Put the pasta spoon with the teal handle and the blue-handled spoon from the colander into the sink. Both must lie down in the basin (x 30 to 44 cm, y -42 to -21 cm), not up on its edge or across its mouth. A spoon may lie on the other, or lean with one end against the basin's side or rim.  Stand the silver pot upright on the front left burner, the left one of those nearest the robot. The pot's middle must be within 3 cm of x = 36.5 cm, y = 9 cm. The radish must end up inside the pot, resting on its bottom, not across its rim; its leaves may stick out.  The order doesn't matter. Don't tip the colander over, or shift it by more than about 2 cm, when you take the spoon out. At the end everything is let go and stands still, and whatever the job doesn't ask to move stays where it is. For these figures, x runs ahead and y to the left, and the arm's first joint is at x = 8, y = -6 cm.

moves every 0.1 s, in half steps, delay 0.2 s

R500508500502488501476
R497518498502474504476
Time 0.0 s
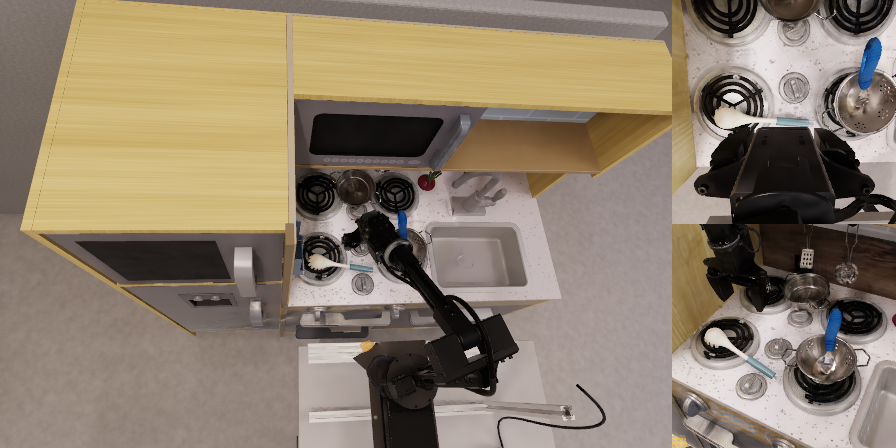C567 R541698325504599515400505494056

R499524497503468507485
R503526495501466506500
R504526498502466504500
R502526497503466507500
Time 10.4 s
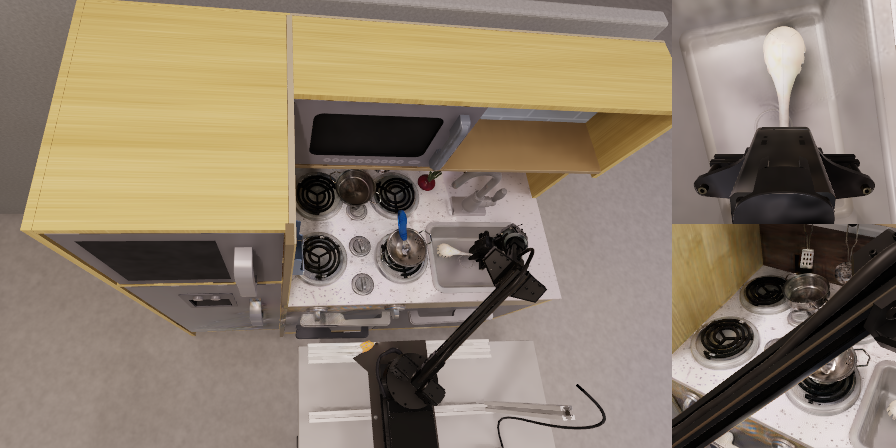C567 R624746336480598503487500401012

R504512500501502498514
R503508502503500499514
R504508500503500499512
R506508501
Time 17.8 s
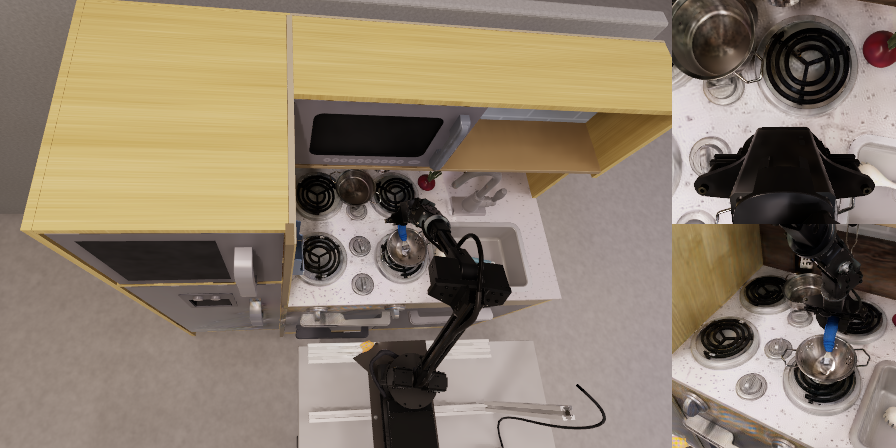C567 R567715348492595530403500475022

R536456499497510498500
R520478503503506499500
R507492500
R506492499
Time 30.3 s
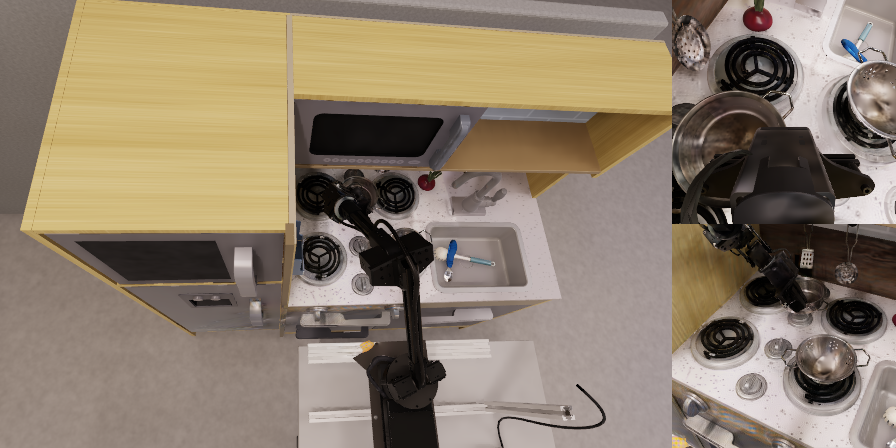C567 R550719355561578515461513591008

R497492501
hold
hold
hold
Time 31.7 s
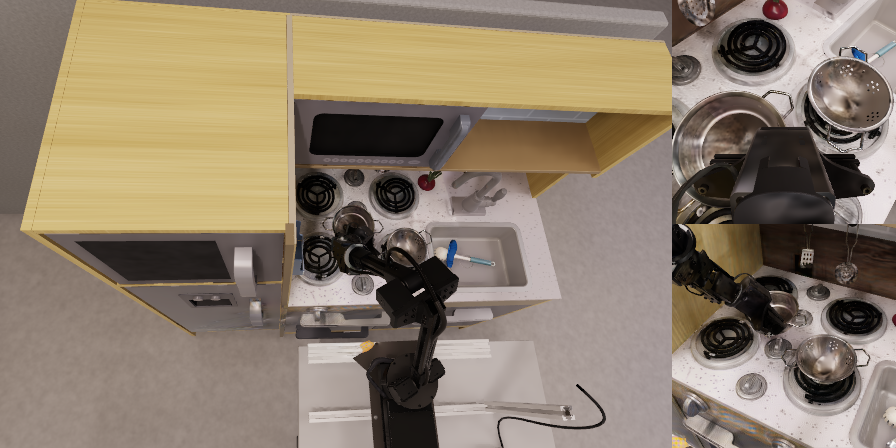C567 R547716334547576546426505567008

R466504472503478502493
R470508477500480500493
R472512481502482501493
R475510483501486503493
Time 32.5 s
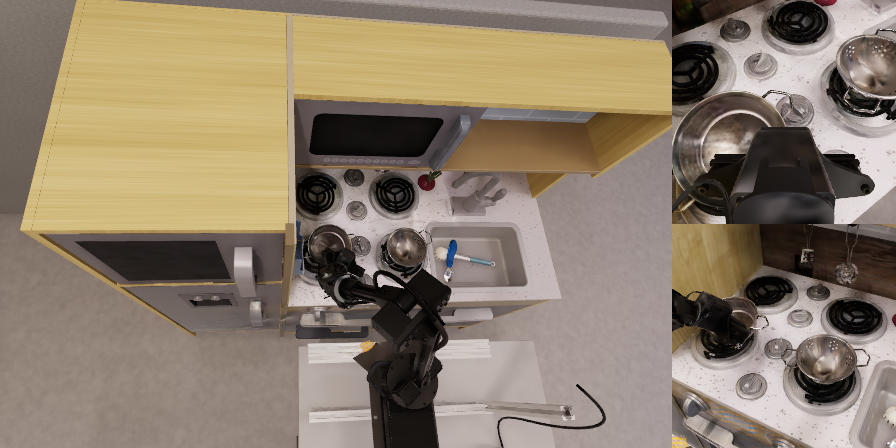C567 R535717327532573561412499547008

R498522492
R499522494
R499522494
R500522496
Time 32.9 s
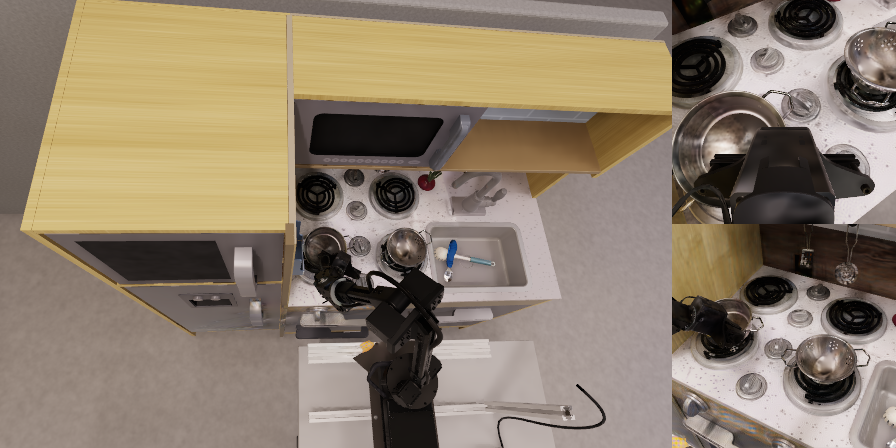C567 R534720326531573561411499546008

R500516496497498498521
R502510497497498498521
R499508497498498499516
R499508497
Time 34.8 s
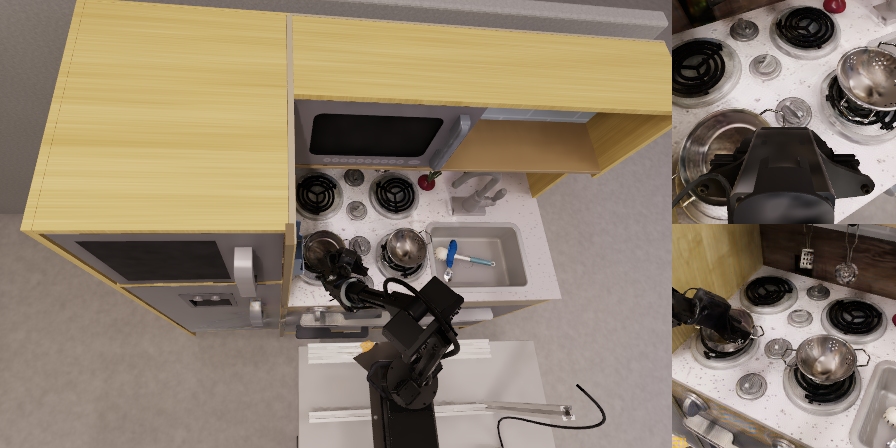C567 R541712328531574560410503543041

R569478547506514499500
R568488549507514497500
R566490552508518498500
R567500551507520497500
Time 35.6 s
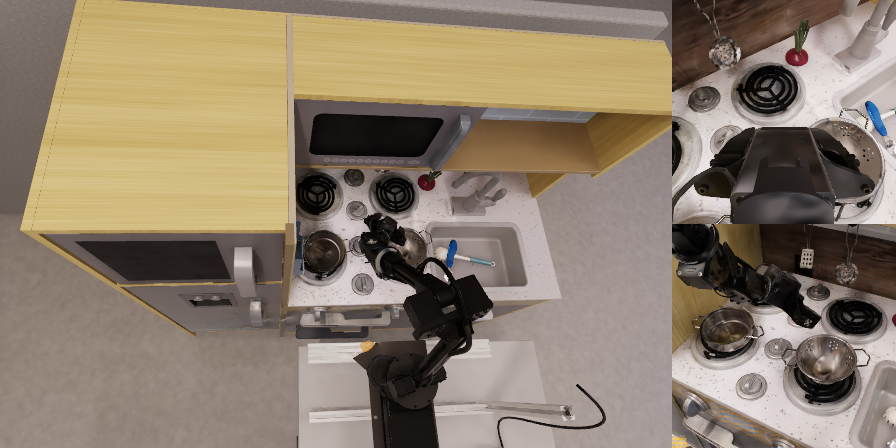C567 R563708347543567561417502556048

R563516550505518496500
R562516552506518494500
R560518551506518494500
R557522552505518496500
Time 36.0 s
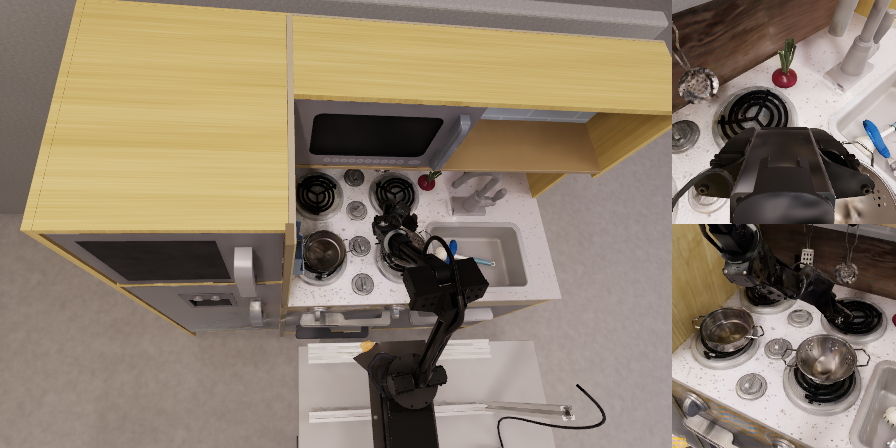C567 R572711357549564559422501563048

R556520551504518493500
R541514530503512495500
R535514524503512495500
R532510529503512495500
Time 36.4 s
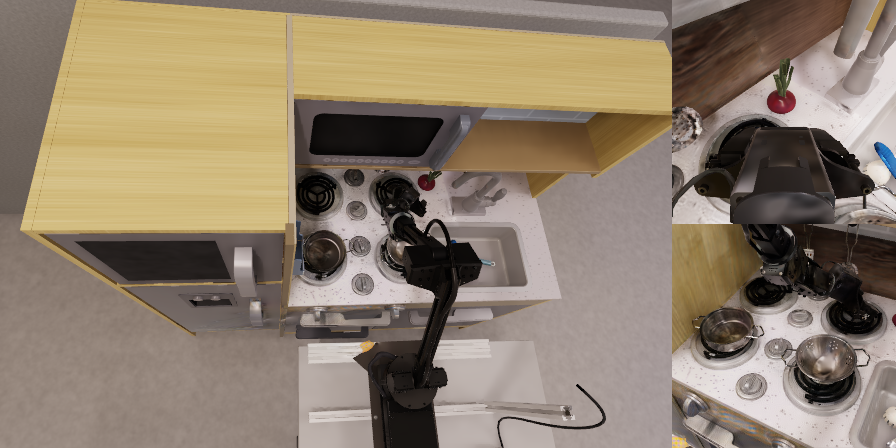C567 R579714366555560558427501568048

R528508524502510497500
R526508518502510497500
R525508517502510497500
R521508515500508496500
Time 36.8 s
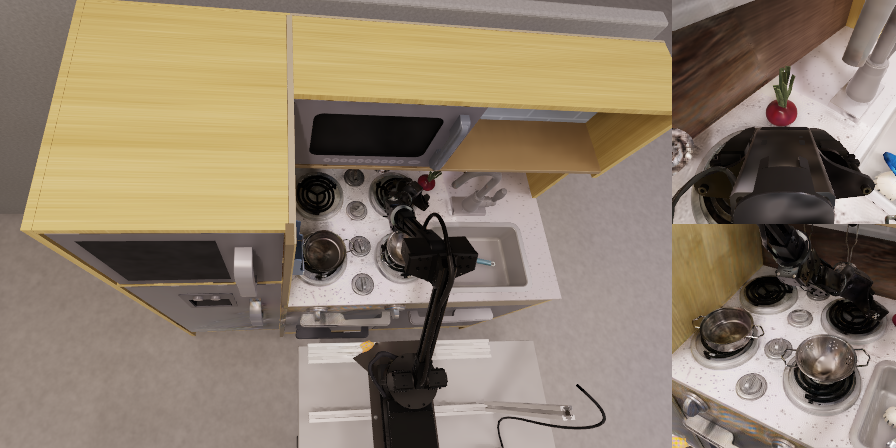C567 R581716371557559557429500571048

R520506513500508496500
R519504512501508498500
R517504510501506498500
R516502505501506498500
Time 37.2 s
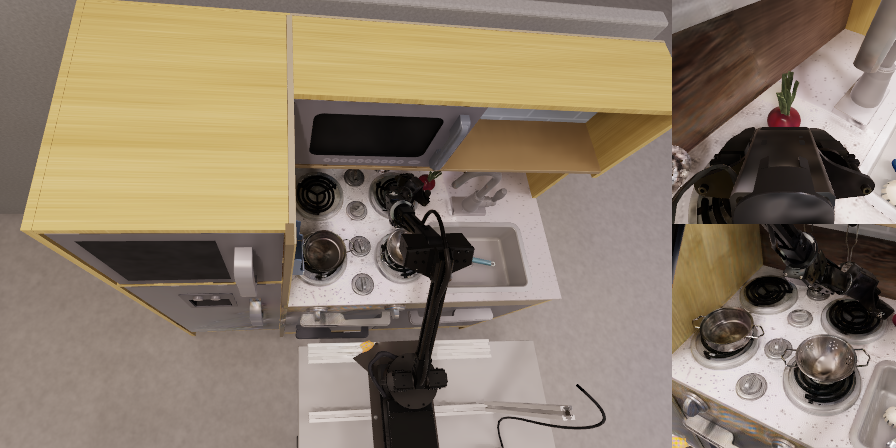C567 R583717374559558556431500573048

R516502505499506497500
R515502509500506496500
R515500507502506497500
R513500498
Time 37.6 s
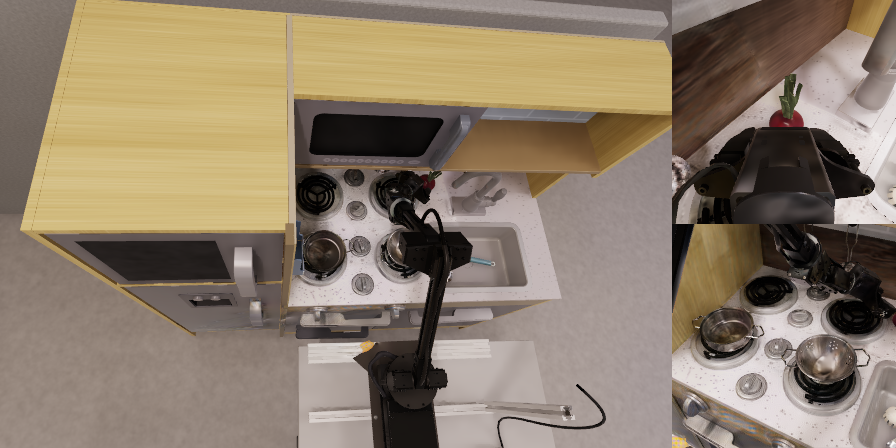C567 R584718376560557556432500573048

R513498498
R513498498
R513496498
R514496497
R511498497
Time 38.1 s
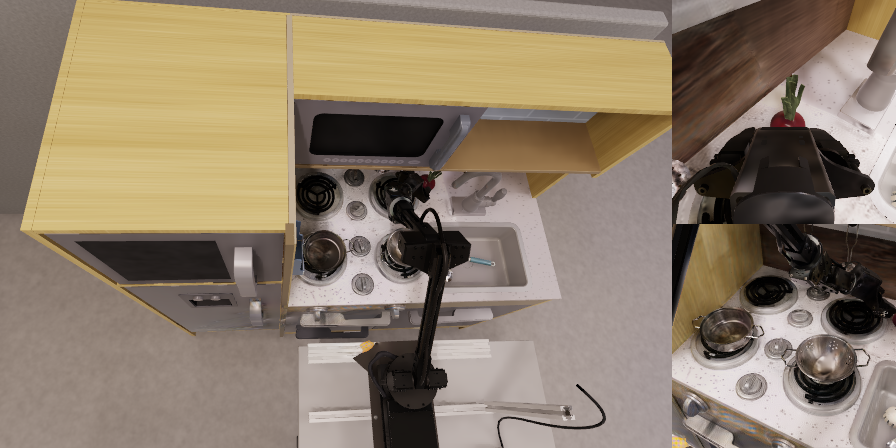C567 R584718376561557555432501574048

R504498500
hold
hold
hold
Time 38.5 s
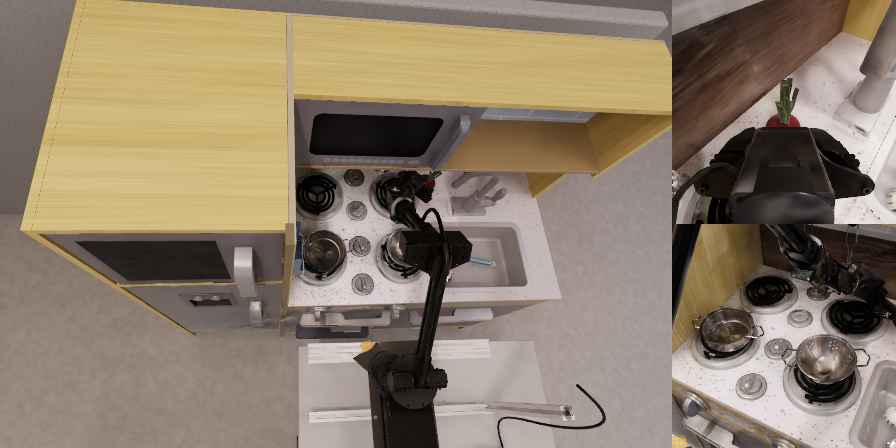C567 R586718377562556555433501575048

hold
R517506515
R532514529
R540520534
R541524530
R530522523
R522518518
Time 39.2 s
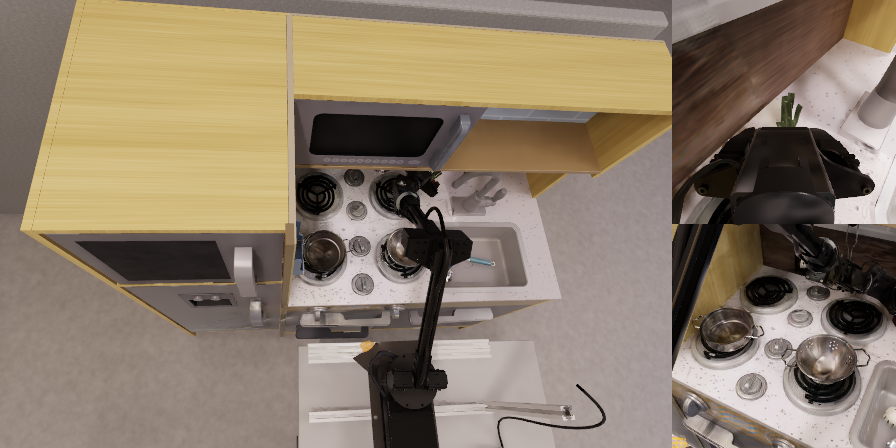C567 R592720382563555554434501575048

R513512513
R506510509
R501506506499498502460
R500504504499498502460
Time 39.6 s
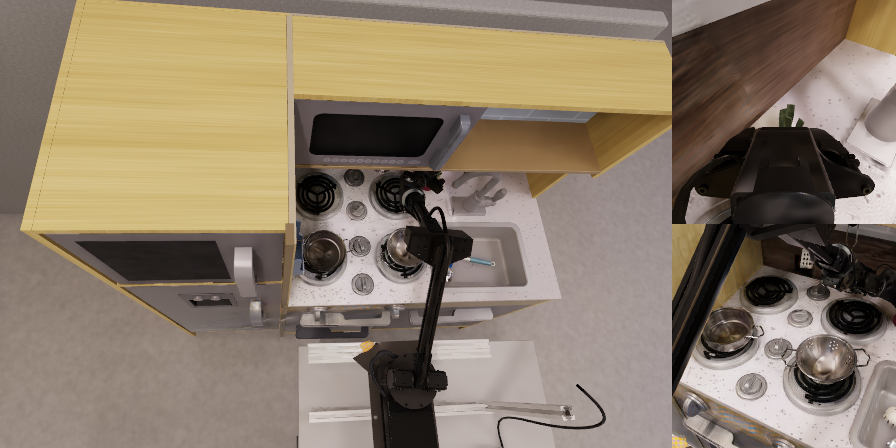C567 R596722385564555554435501576041

R496504502499498502466
R497502501499498502485
R497502501499498502493
R497502501499498502493
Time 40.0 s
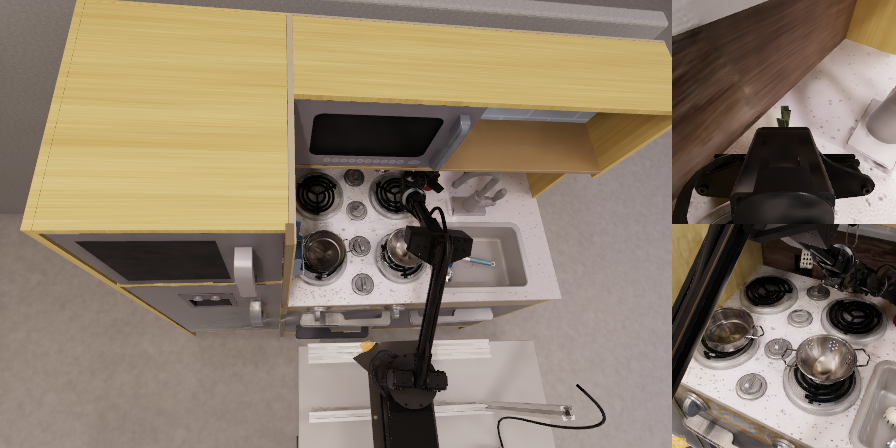C567 R596722385564555554435502576008

R497504501499498502493
R484486492
R469466486
R463458477
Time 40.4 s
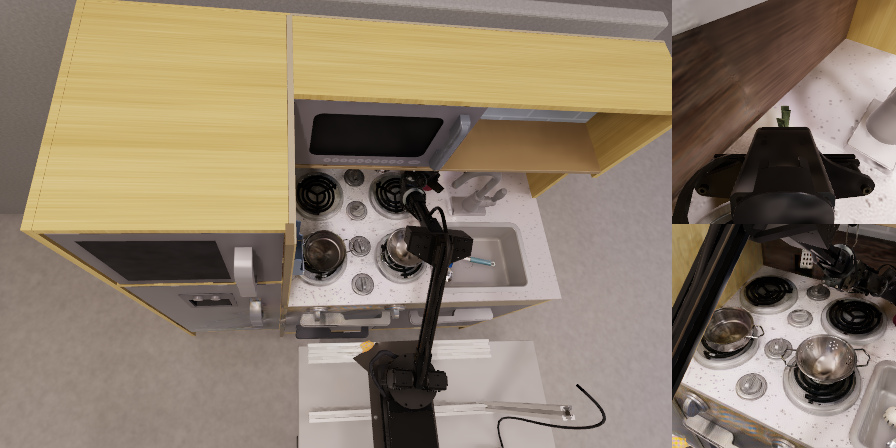C567 R596722385564556553435501576008

R461458471501496498493
R471462487
R479476499
R488486504
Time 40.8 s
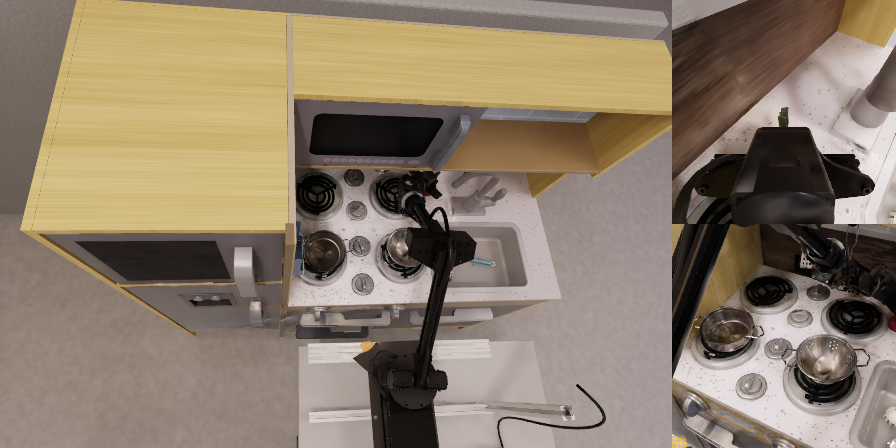C567 R592719379563559552435502576007

R491490504
R492488502
R494492501
R496494502
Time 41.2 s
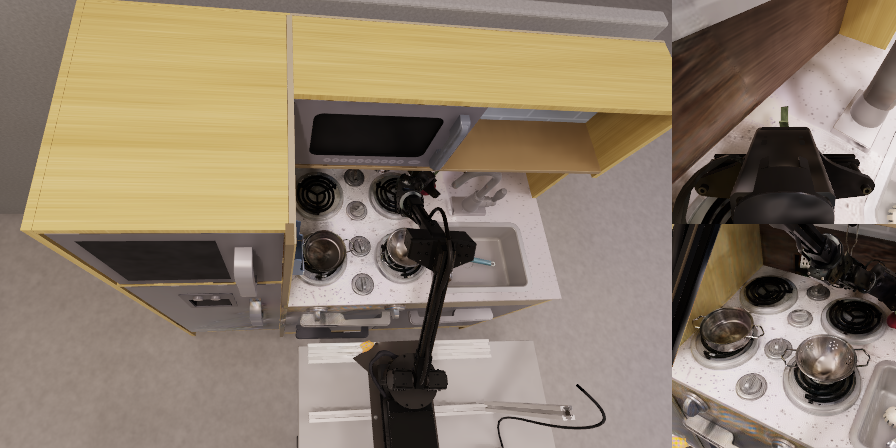C567 R591718379562558552434502576007

hold
hold
hold
hold
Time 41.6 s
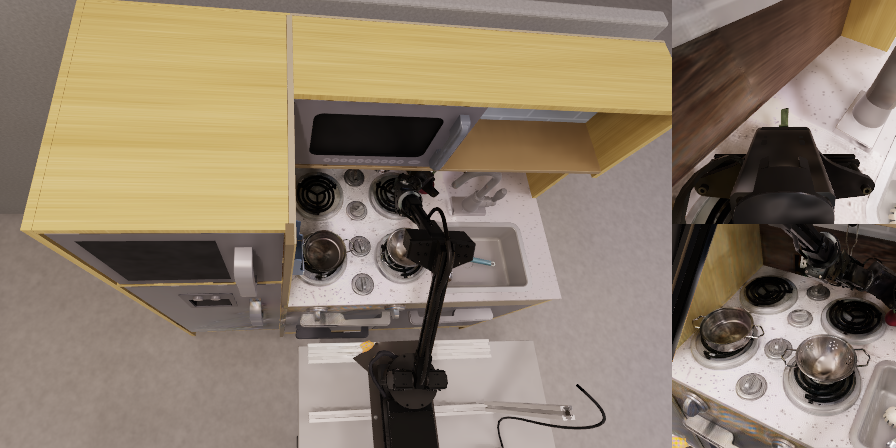C567 R590717380562558553434502575007

hold
R495484485497498501493
R489466472496494502493
R474456463497488505493
R458458462494482506493
R445468464493480507493
R438472467495478509493
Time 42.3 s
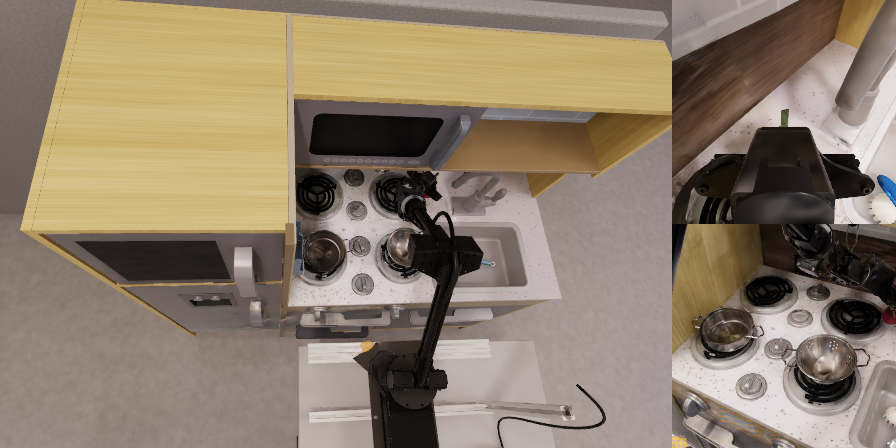C567 R586710372558560555429504570007

R435480465493478507493
R435484465493480507493
R431486467492480509493
R431488467492478509493
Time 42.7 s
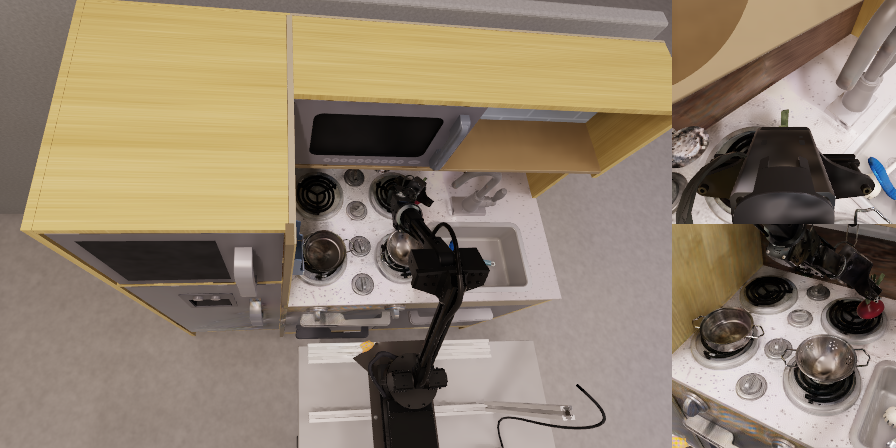C567 R576706366550565558422505562007

R428488468495478509493
R429490466495480509493
R429492466493478507493
R429494466493478507493
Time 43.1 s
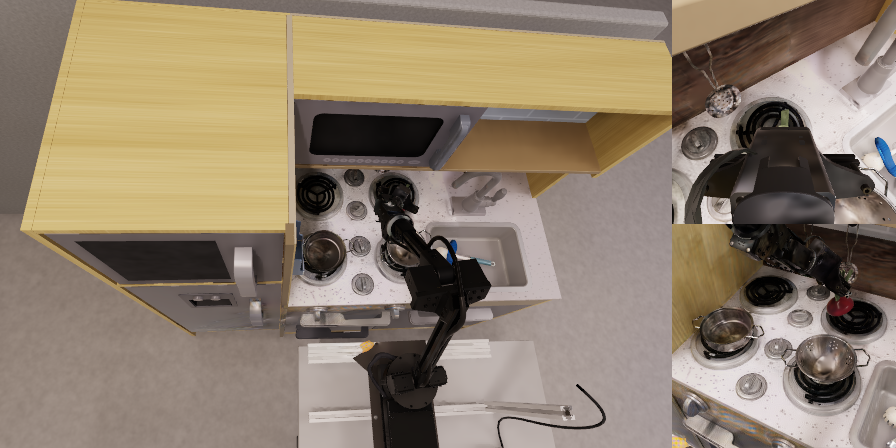C567 R564704359540570560415504552007

R429494463493478507493
R429494463492478509493
R429494463492478509493
R431496463493478507493
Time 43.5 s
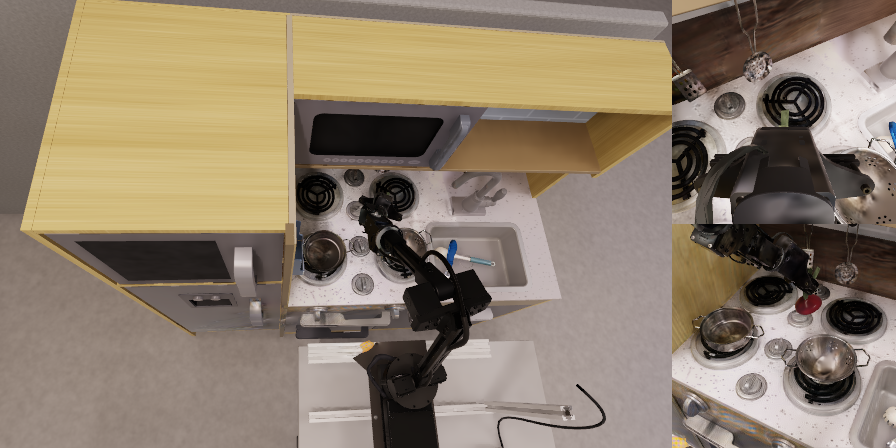C567 R552704352529575560409503541007

R431498460493478507493
R430500457492478509493
R431500455492476509493
R433504456495476509493
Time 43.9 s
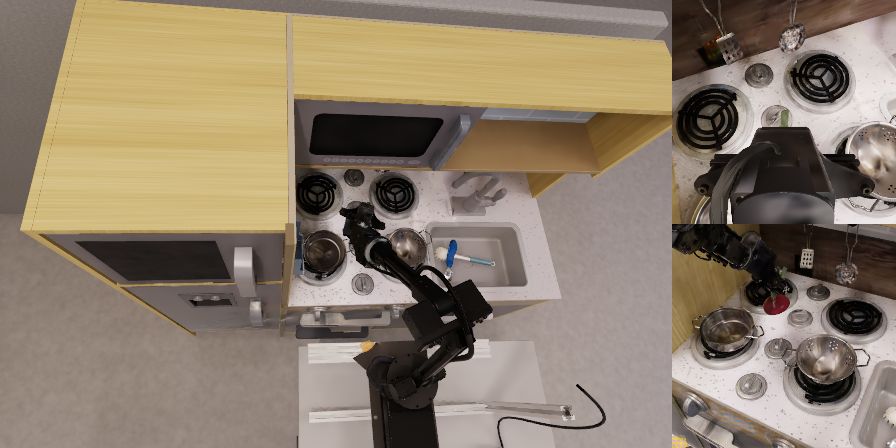C567 R540703344519579559404501529007

R438514455495478509493
R443522456493478507493
R464516471494486506494
R473524479495490504494
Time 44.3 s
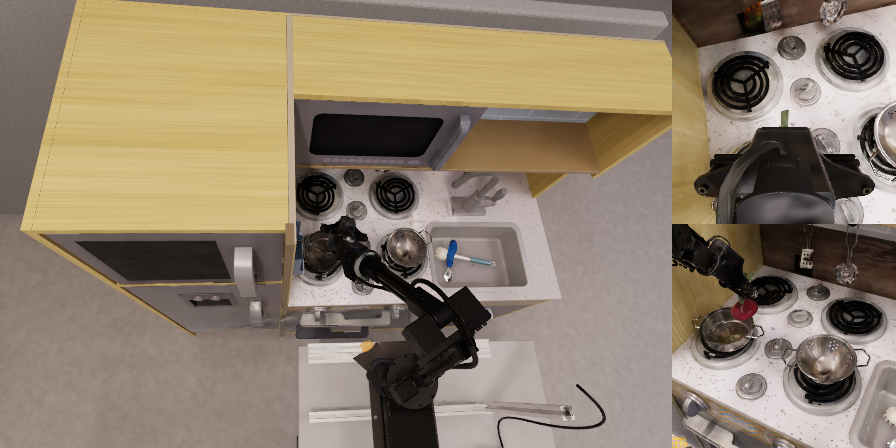C567 R529705336507582557401498515007

R478534482495490504494
R483530485494490501494
R488528488494492501494
R492532490496496502494
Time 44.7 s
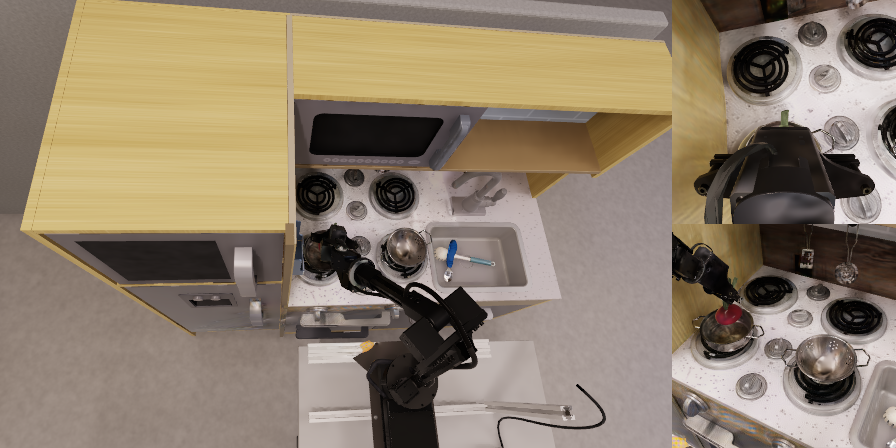C567 R525707333501582557401494510007

R495532490
R495530492496496500494
R494526494496496500494
R495526492
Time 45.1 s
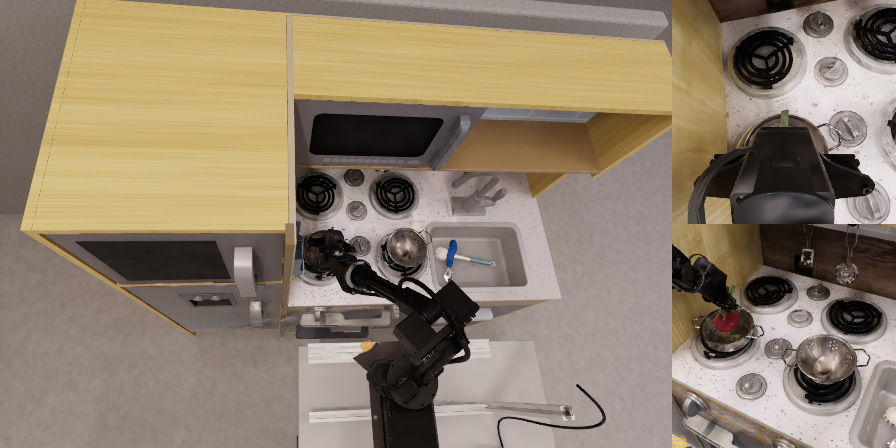C567 R524711333500582557401493509007

R497520493
R497520493
R497522493
R497520493496498500534
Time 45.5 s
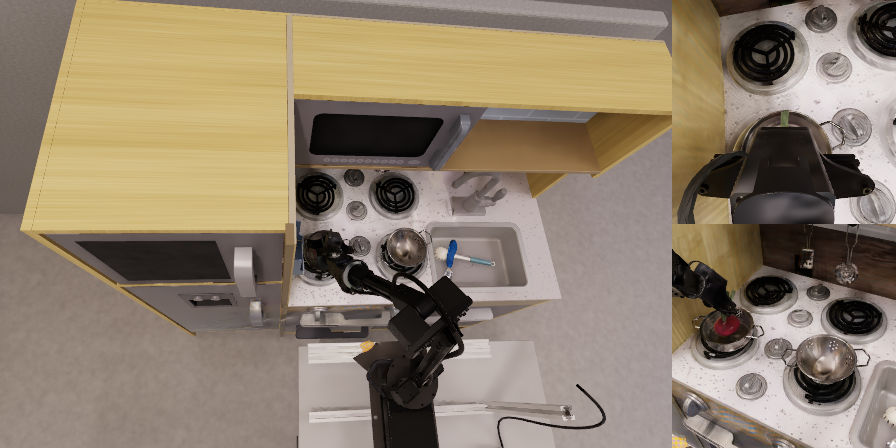C567 R524713333500582557401493509007

R497514493496498500534
R499510494497498501525
R499510494497498501507
R499510494
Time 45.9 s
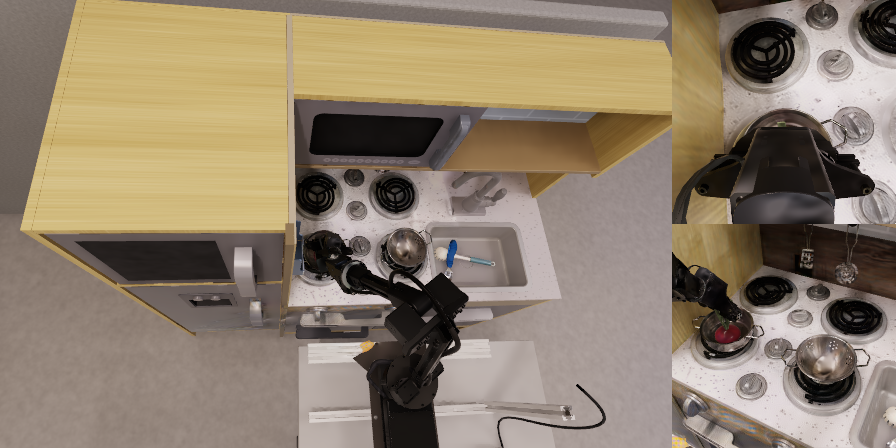C567 R524714333500582558401494509039

R496510495
R498508496
R499504497
hold
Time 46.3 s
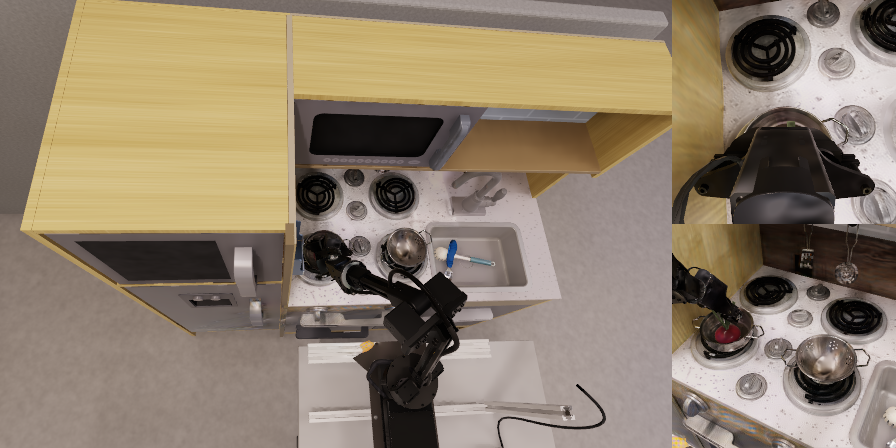C567 R523716332500582557401494508040

hold
hold
R506478494
R513454487
R531430477
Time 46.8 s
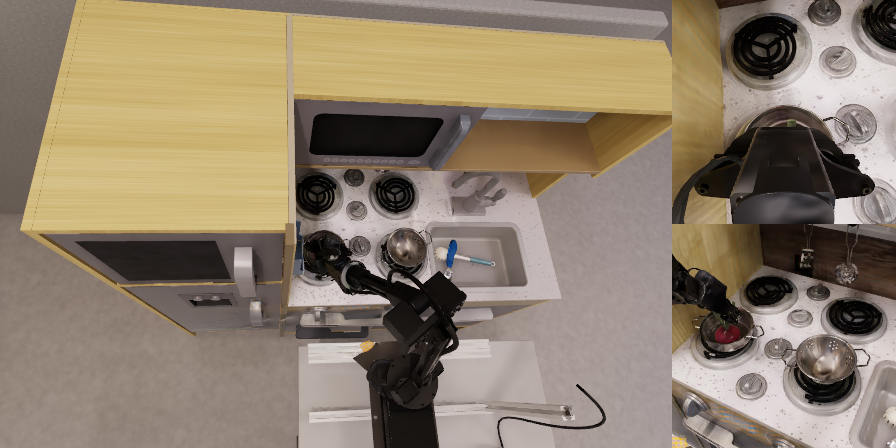C567 R524716331500584554400496507040

R542406477
R549412478505504503500
R548424480505504503500
R531454491503506502500
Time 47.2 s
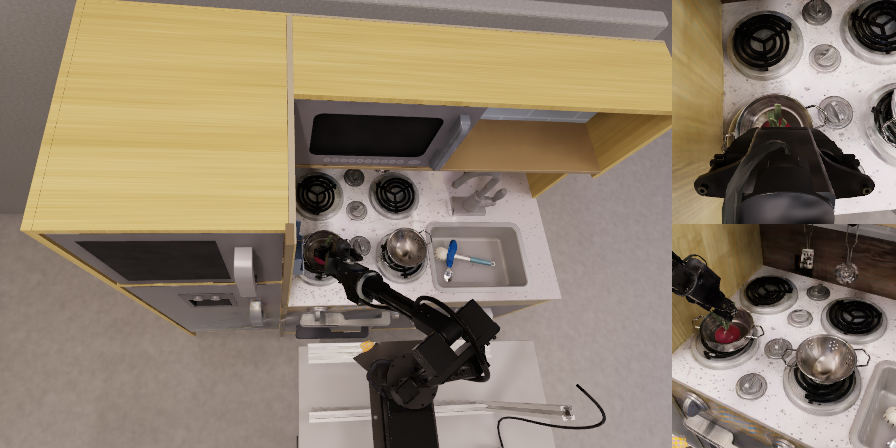C567 R529703324498585553400495504040

R518478502503506502500
R510492504
R510494504
R508494502
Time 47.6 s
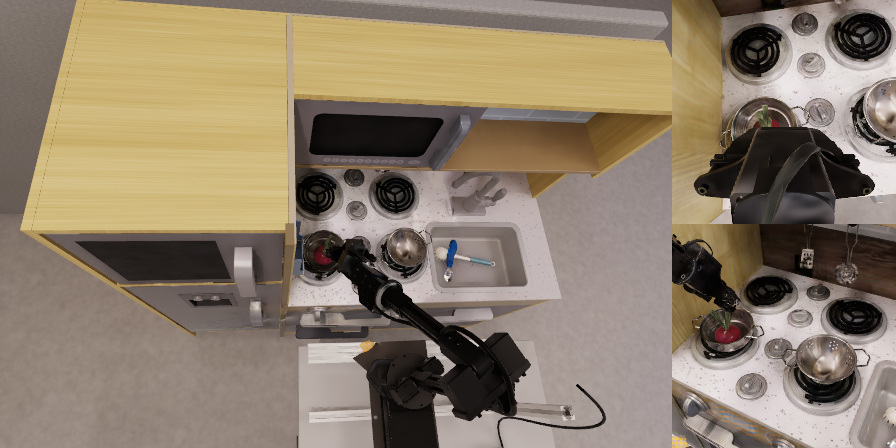C567 R532699323498584554400495504040

R506494501
R506496501
R504498500
hold
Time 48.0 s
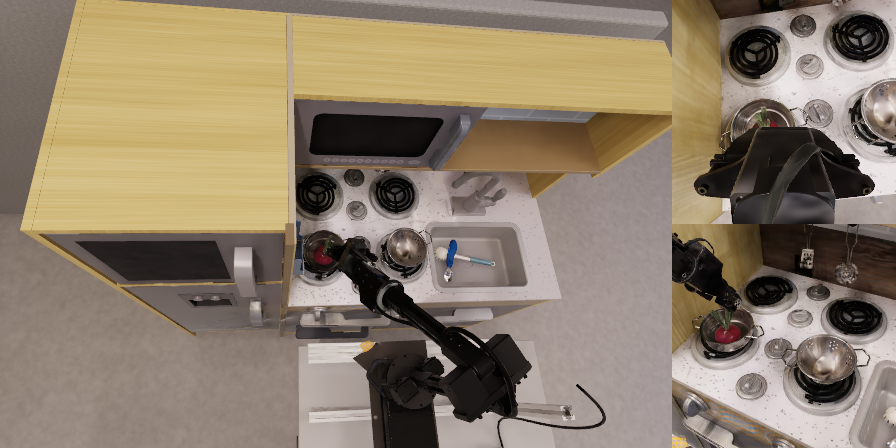C567 R533698323498584554400494505040

hold
hold
hold
hold
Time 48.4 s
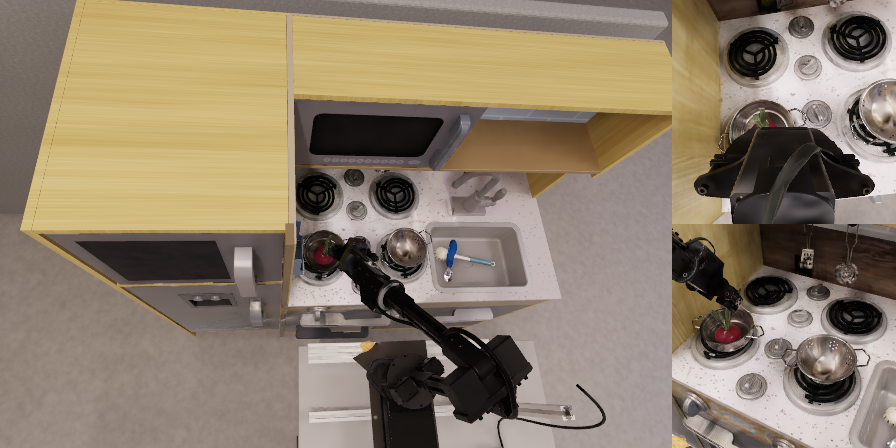C567 R533698323498584554400494506040

hold
hold
hold
hold
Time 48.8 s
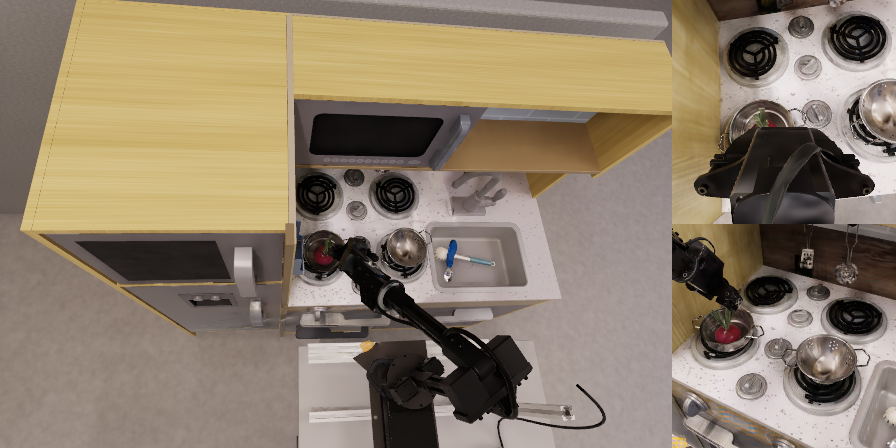C567 R533698323498584554400494506040

hold
hold
hold
hold
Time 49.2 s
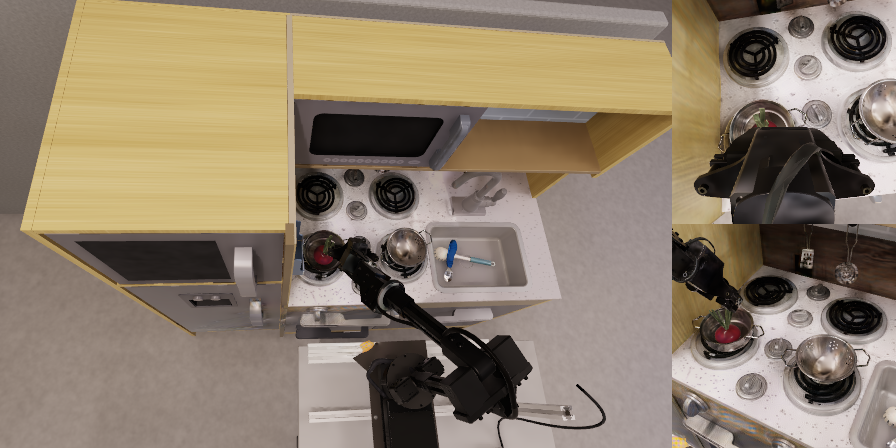C567 R533698323498584554400494506040

hold
hold
hold
hold
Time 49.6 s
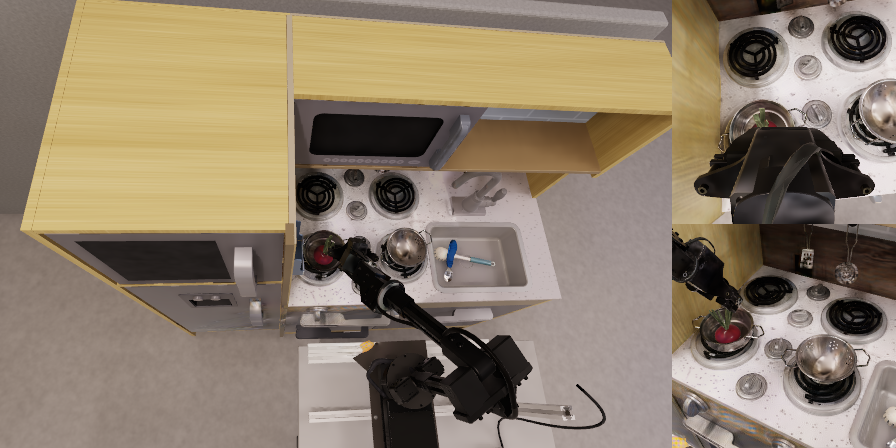C567 R533698323498584554400494506040

done
